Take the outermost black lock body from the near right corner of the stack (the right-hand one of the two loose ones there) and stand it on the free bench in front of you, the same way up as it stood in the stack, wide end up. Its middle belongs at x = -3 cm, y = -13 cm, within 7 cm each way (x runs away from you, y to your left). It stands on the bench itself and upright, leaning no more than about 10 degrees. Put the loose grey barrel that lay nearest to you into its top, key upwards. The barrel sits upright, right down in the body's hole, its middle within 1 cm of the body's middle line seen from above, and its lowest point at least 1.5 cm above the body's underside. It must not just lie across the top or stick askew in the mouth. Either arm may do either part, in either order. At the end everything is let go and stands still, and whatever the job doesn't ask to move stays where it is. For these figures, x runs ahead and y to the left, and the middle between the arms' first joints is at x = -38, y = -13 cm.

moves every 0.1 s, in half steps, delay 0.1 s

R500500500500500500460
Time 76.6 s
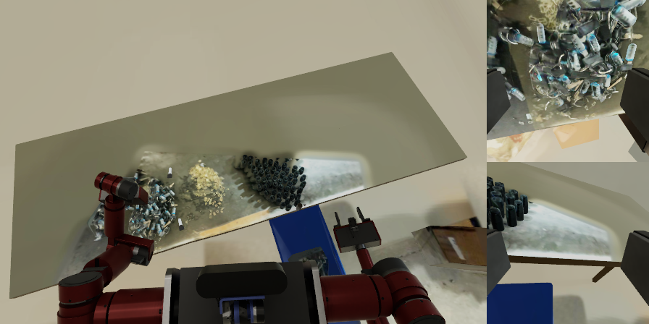C565 R602780325496536593595472515078e606748191 L385780333501600501600499506078e385759287

R500500500500500500460
R500500500500500500477
R500500500500500500494
hold
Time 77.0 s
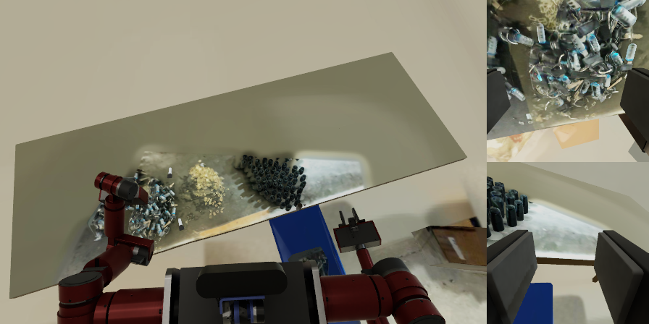C565 R602780325496536593595472515039e606748191 L385780333501600501600499506078e385759287

hold
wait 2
R476512507497496507500e505510511
R418546523490488521500e516536537
R359578532482478530500e528558568
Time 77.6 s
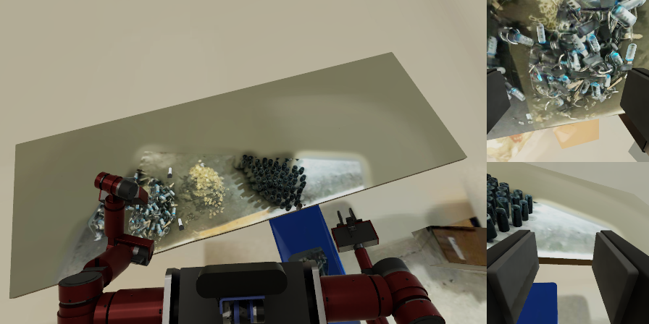C565 R597783326492538592596477518037e607751194 L385780333501600501600499506078e385759287

R333592526476472529500e532564585
R353584513478472520500e530552581
R409556502486482508500e520532557
R467520501496494501500e509512523
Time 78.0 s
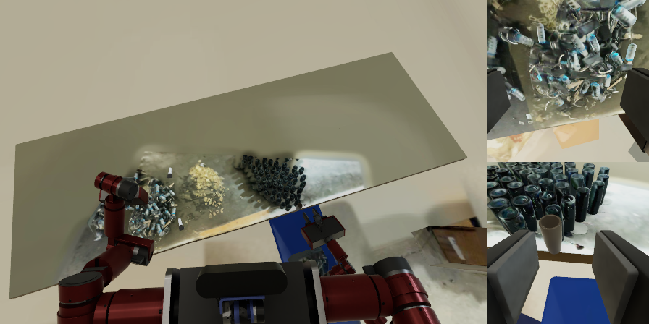C565 R566802329468549581593500537037e613761208 L385780333501600501600499506078e385759287

R494502502
hold
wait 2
R493516522e487514519
R476542563e449538553
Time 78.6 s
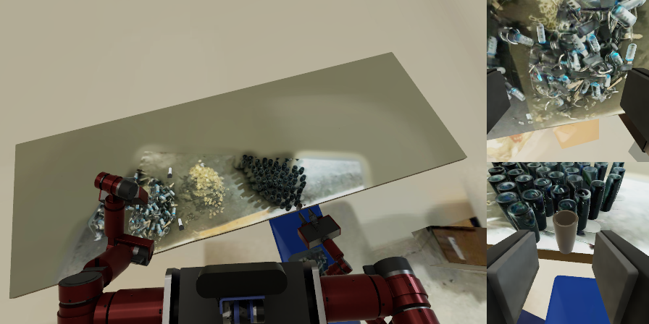C565 R563804330467550580592500539037e613763212 L385780333501600501600499506078e385759287

R467540572e438540558
R480512538e467518530
R494498509
hold
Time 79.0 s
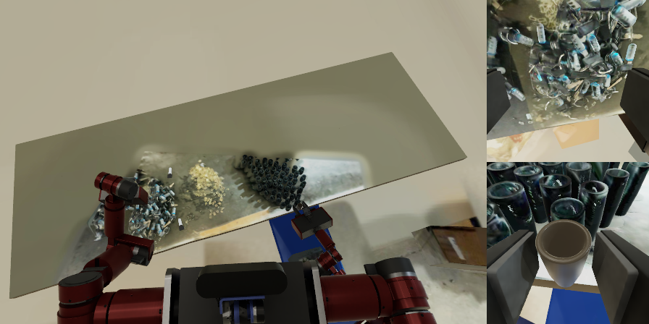C565 R559810340467550580592500538037e605769219 L385780333501600501600499506078e385759287

hold
hold
R500500500500500500479
R500500500500500500479
R500500500500500500493e519500506
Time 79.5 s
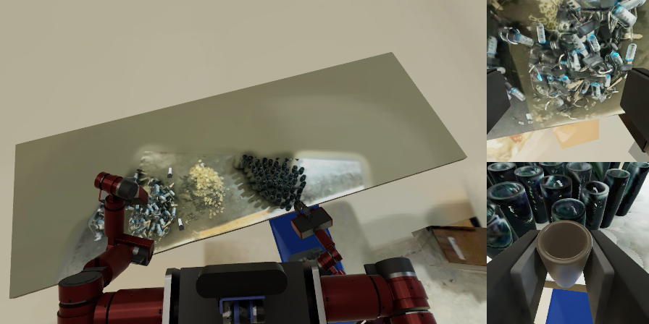C565 R559810340467550580592500538024e605769219 L385780333501600501600499506078e385759287

R500500500500500500493e519500506
R502500499499498498493
hold
hold
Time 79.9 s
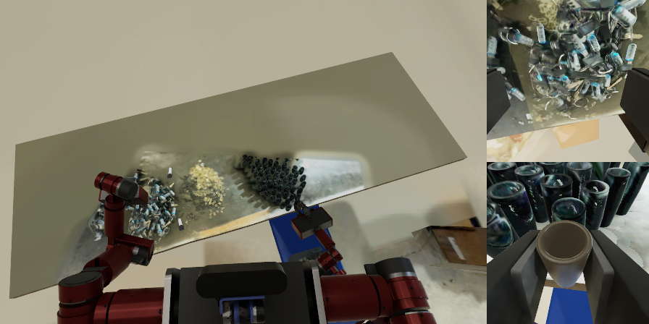C565 R559810340466550580592500539023e607769220 L385780333501600501600499506078e385759287

hold
hold
hold
hold
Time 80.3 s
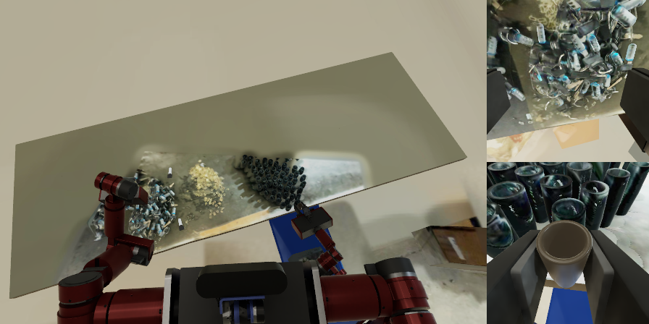C565 R559810340466550580592500539023e608769220 L385780333501600501600499506078e385759287

hold
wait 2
R493468493506504505490e482494478
R495396479517516517490e449474433
R520354466520528522490e428454404
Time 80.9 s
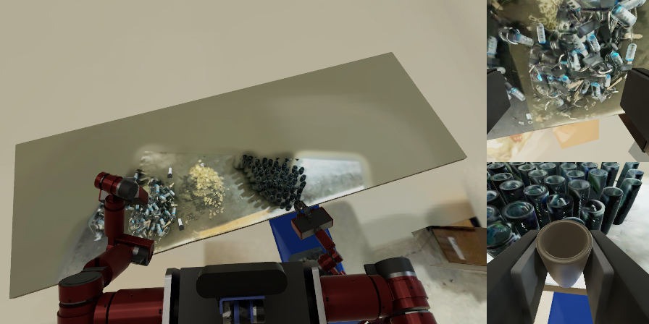C565 R558802339467545583593502536023e605767217 L385780333501600501600499506078e385759287

R535388470513526515490e440456425
R519460485505512507490e473478468
R502496496
hold
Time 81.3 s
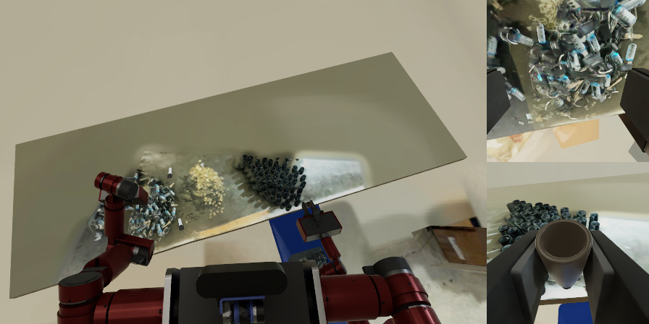C565 R563784335475535590597508523023e596761205 L385780333501600501600499506078e385759287

hold
hold
R478506503498496501490e504508512
R418518508496484505490e498522536
R348530513494470509490e487536565
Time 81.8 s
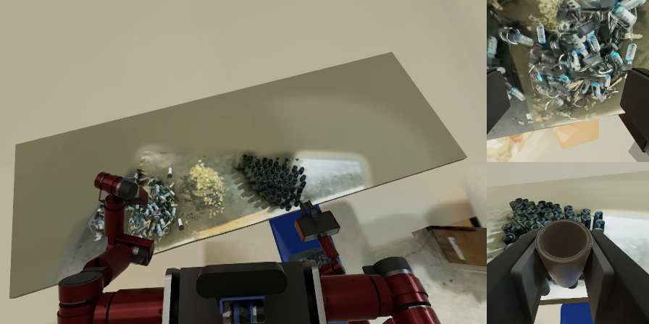C565 R557786335472536589596509527023e596763208 L385780333501600501600499506078e385759287

R297538510493460507490e479546593
R276542497494454499490e475544610
R286546483496452491490e473536619
R319550478499454481490e475524618
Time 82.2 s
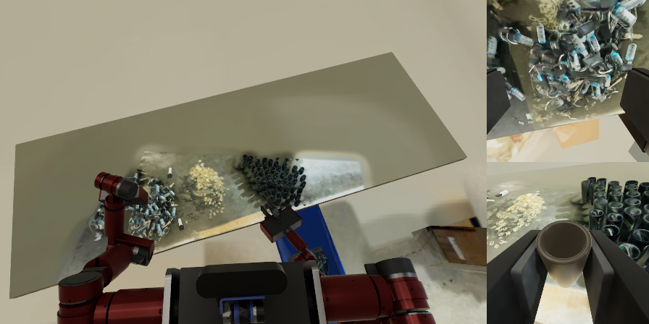C565 R514796334446541573583513554023e591771227 L385780333501600501600499506078e385759287

R365550482503462476490e476512605
R413542490505472479490e481504581
R456526496504484485490e488500550
R486508500503496493490e495500518
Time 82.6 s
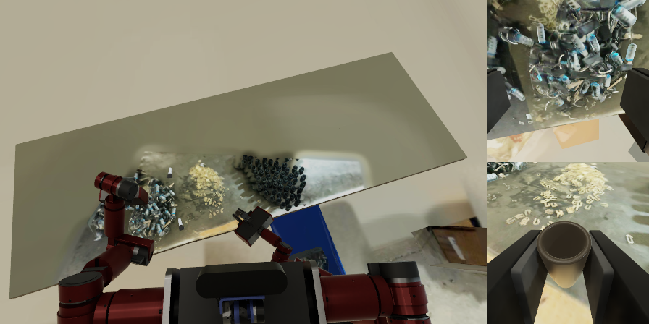C565 R488807330436550558568502573023e587774246 L385780333501600501600499506078e385759287

hold
hold
hold
hold
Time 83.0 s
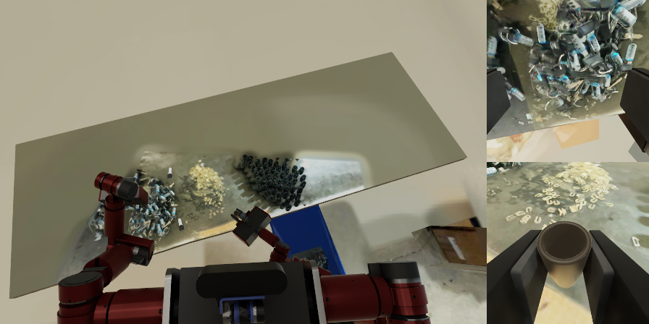C565 R487807331436550558567500574023e586773248 L385780333501600501600499506078e385759287

R500502500
R500504500
R500506500
R500506500
R500506500e507502510
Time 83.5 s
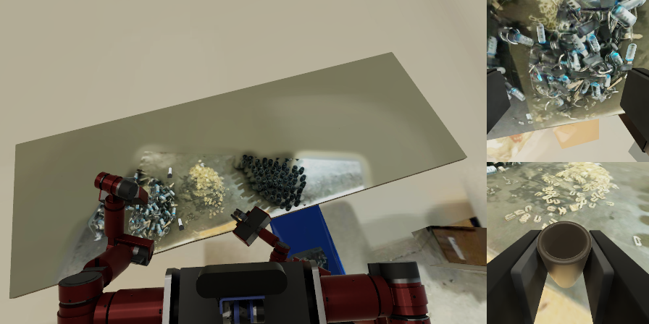C565 R487808331436550558567500574023e586773248 L385780333501600501600499506078e385759287

R500506500e508502511
R501506502
R501504502
R502504499
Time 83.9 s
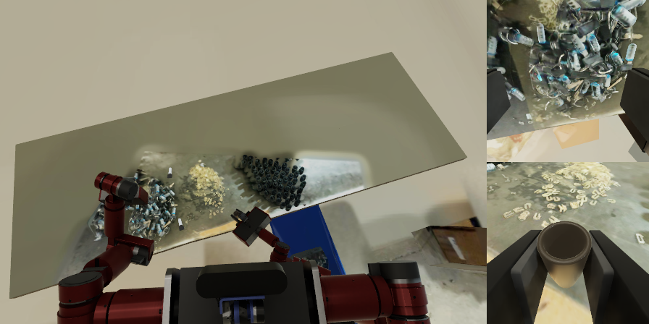C565 R487809331436550558567500574023e587774249 L385780333501600501600499506078e385759287

R500504500
hold
hold
hold
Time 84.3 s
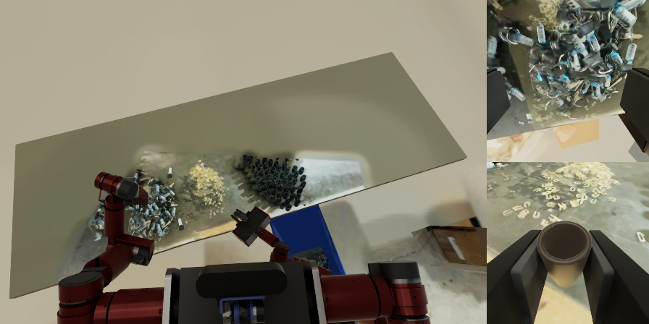C565 R487810331436550558567500574023e587774249 L385780333501600501600499506078e385759287

hold
R500500500500500500523 L500500500500500500460
R500500500500500500523 L500500500500500500460
R500500500500500500510 L500500500500500500475
L500500500500500500493
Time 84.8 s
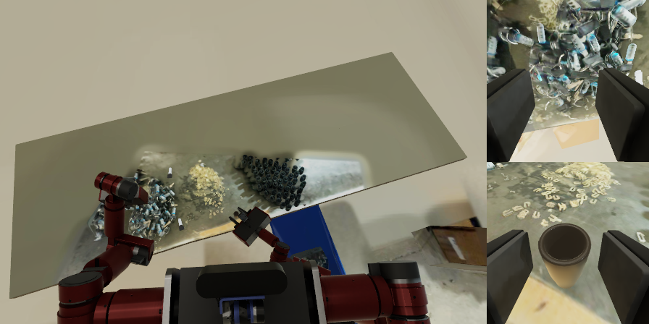C565 R487810331436550558567500574046e587774249 L385780333501600501600499506040e385759287

hold
hold
hold
R505492494e504500492
R515474480e509500472
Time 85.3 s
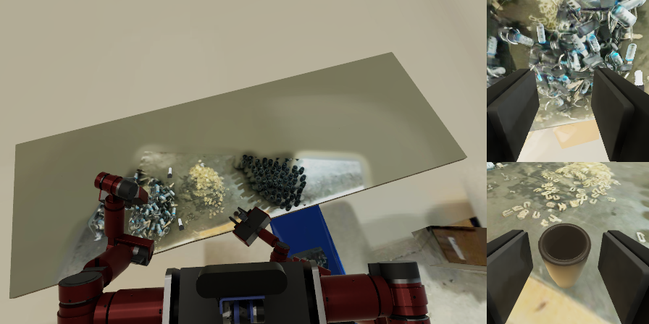C565 R487809330436550558567500574046e587774248 L385780333501600501600499506036e385759287

R530456467e514500446
R541450461e516496435
R541456464e515494441
R530472477e510494459
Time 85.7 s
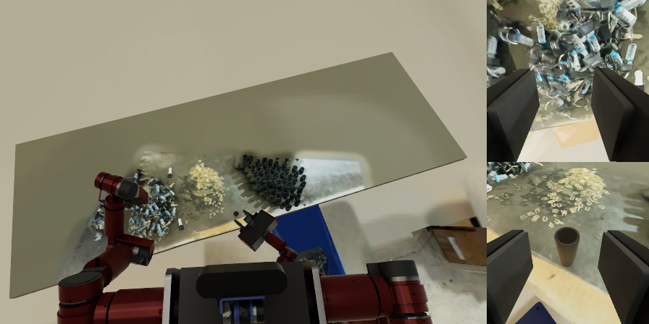C565 R494799324436550558567499574046e590773239 L385780333501600501600499506036e385759287

R512490489e505498482
hold
hold
hold
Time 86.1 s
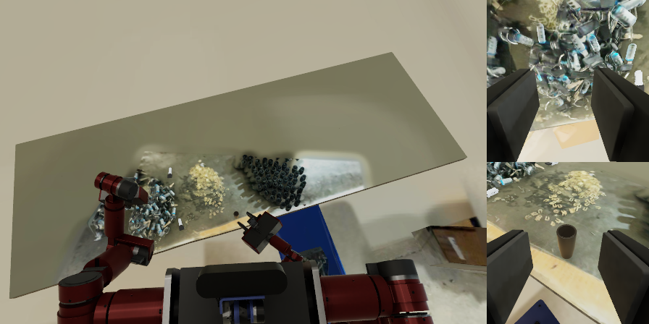C565 R496797322436550558567500574046e591773235 L385780333501600501600499506036e385759287

hold
L517514496498498501500e513508494
L561546482495492503500e543528475
L615576462493488505500e578544451
L652582445495486503500e601548432
L662566438499484498500e607538426
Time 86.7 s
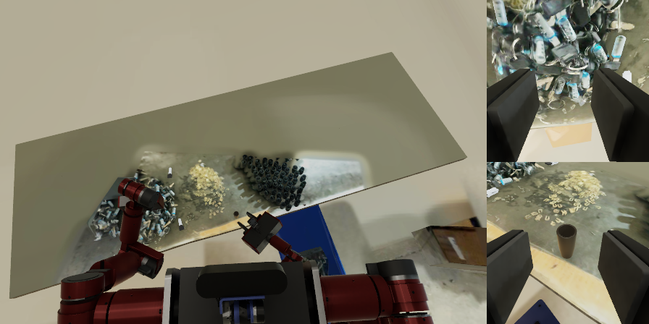C565 R496797322436550558567500574046e591773235 L402792328497600498599503515036e396765280

L642540445503486493500e593524430
L591518463503492493500e560512453
L537506484e523504481
L507502495
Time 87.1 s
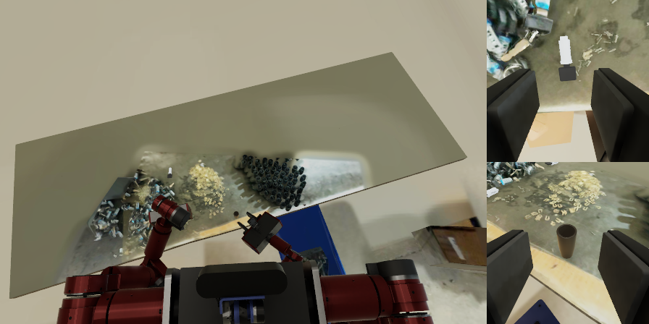C565 R496797322436550558567500574046e591773235 L426799319500600500597500524036e412770269

hold
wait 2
L500522497504496502500e487510485
L500570490508488504500e458526451
L502604472509486503500e441534426
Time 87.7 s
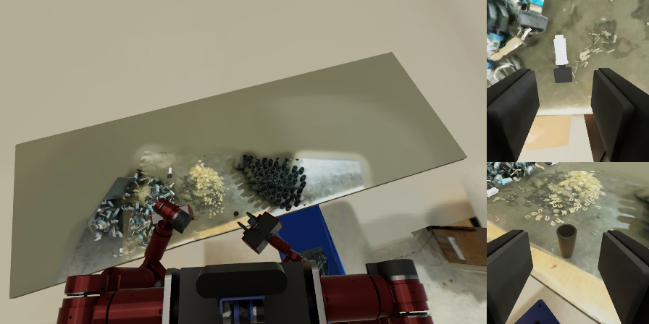C565 R496797322436550558567500574046e591773235 L427803319500600503596500527036e411771265

L499586464505492504500e450526435
L496538476e478510472
L498506494
hold
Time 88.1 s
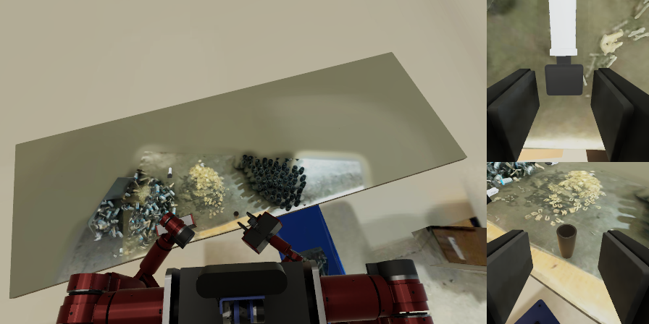C565 R496797322436550558567500574046e591773235 L427817314498600506595500532036e403776256

hold
hold
L500500500500500500478
L500500500500500500478
L500500500500500500493
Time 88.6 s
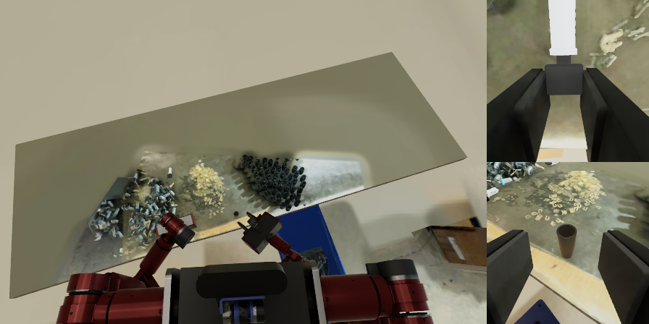C565 R496797322436550558567500574046e591773235 L427817314498600506595500532021e403776256

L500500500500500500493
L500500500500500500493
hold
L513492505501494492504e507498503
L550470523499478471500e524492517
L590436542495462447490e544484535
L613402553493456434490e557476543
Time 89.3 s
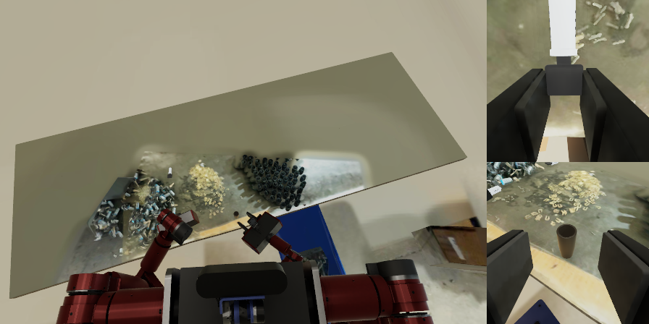C565 R496797322436550558567500574046e591773235 L435812317513599506589486544020e407774258

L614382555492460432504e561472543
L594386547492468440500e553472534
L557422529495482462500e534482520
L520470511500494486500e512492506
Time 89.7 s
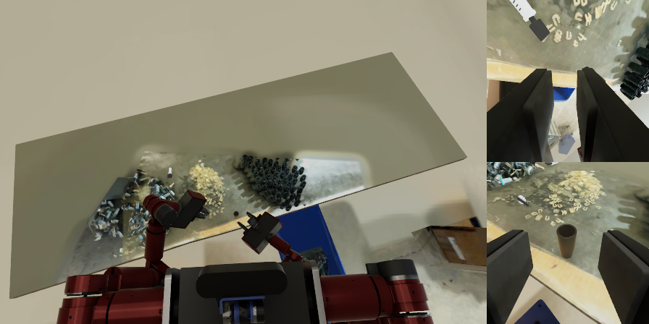C565 R496797322436550558567500574046e591773235 L457790327554584509559455566015e417769266

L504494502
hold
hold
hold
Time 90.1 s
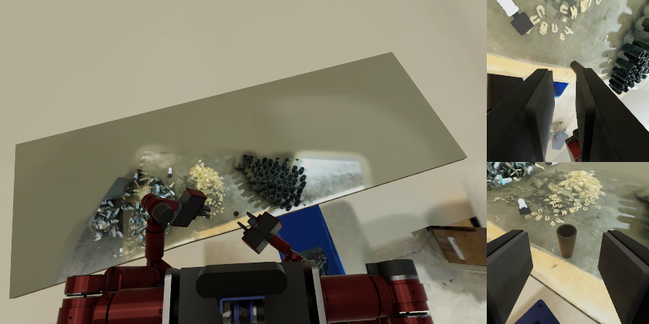C565 R496797322436550558567500574046e591773235 L458787328557582510557452567014e419769267

L500500500500500500521
L500500500500500500521
L500500500500500500506
hold
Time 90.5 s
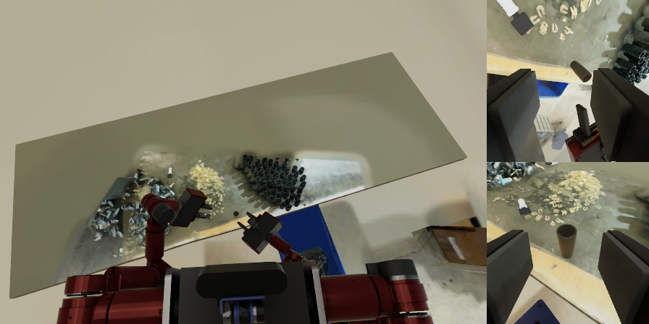C565 R496797322436550558567500574046e591773235 L458787328557582510557452567035e419769267

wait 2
L500504500497498502500e500500503
L506514501490494507500e500498507
L511528502484488511500e501496512
L511538502478482518500e500494514
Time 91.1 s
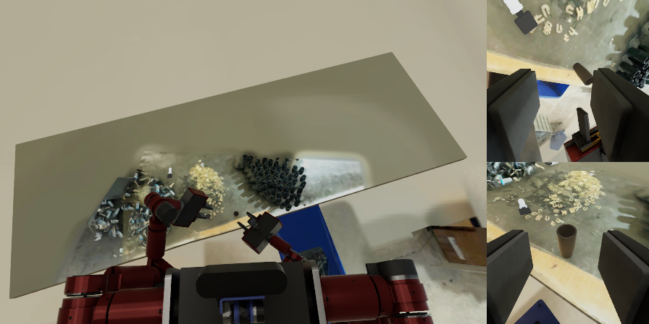C565 R496797322436550558567500574046e591773235 L459790328554584507555459572035e419768268

L510546500477478523500e501492519
L507552500478476528500e501492519
L503554500479474529500e502490520
L497550502483472531500e502490520
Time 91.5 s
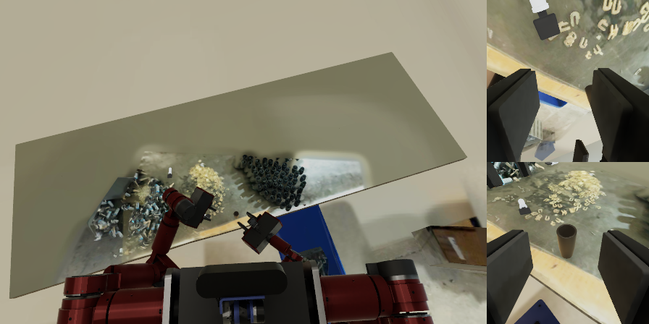C565 R496797322436550558567500574046e591773235 L461799328539592500547480586035e419767271

L491544501487474531500e501490519
L490536502493478525500e500492514
L491526504497482519500e501494512
L492516503498490511500e500496507
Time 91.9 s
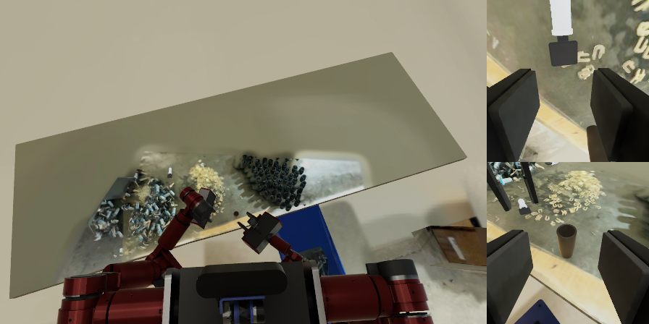C565 R496797322436550558567500574046e591773235 L459810328517599497529498596035e419765275

L497506502e500498503
L500500500
hold
hold
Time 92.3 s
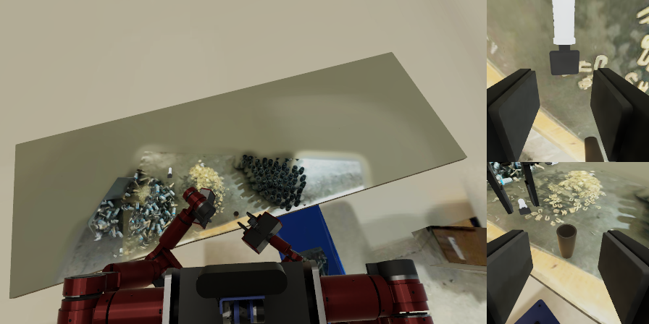C565 R496797322436550558567500574046e591773235 L459811329514599496526500597035e419764276

hold
L500514500501500509500e498498504
L497536500504500524500e495496511
L494538502508502526500e495498511
L494518502504502512500e496500505
L497504500
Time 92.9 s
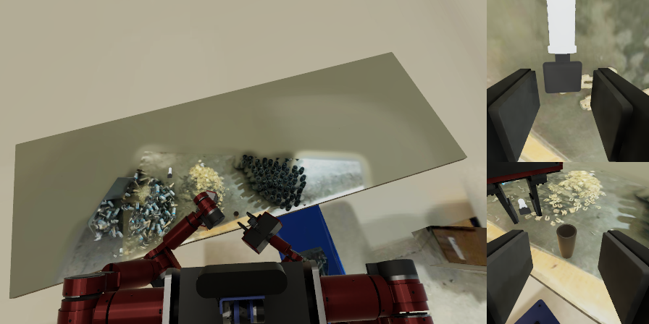C565 R496797322436550558567500574046e591773235 L458816329501600500526500597035e419764277

hold
hold
hold
L500500500500500500478
L500500500500500500478
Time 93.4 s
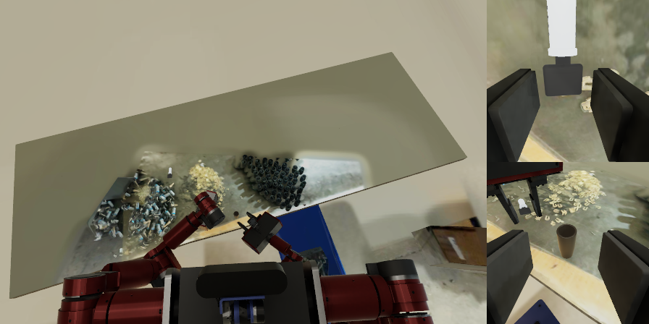C565 R496797322436550558567500574046e591773235 L458817329500600500526500596028e419764278

L500500500500500500493
L500500500500500500494
L500500500500500500494
L500500500500500500504
L511490505499498488500e497502500
L538456523500492461500e491500501
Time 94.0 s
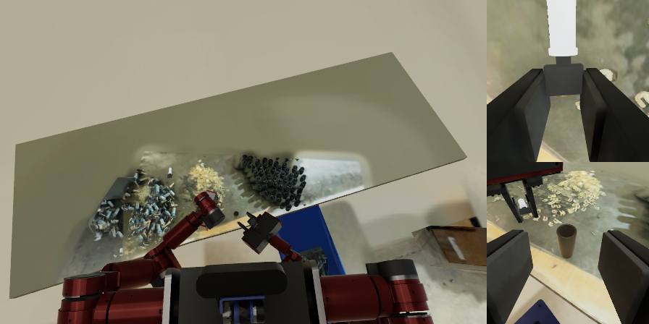C565 R496797322436550558567500574046e591773235 L459816329502600500526500597020e418764278

L559410546502484433500e485500506
L554370567509482423500e483498507
L532362570518486431500e486498508
L512400548515490455500e491498504
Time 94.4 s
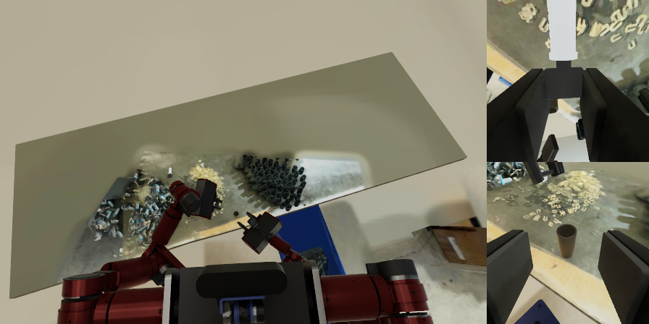C565 R496797322436550558567500574046e591773235 L470795339549587506513486598020e416764279

L498462518504496485500e497498502
L498494504
hold
hold
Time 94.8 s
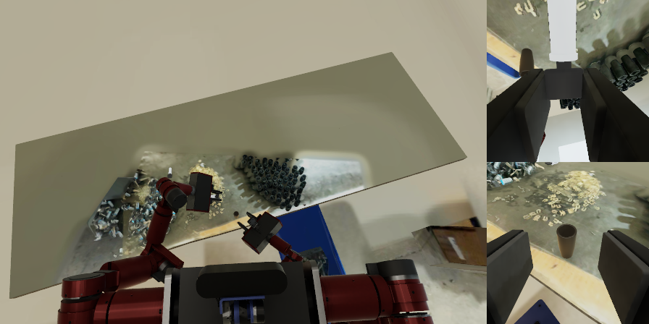C565 R496797322436550558567500574046e591773235 L471786344560579511508481598020e415764279

hold
L508502494501500494500e501504492
L531510481499504481500e502514474
L555518464494506467500e501524456
L570518454494502456500e501530436
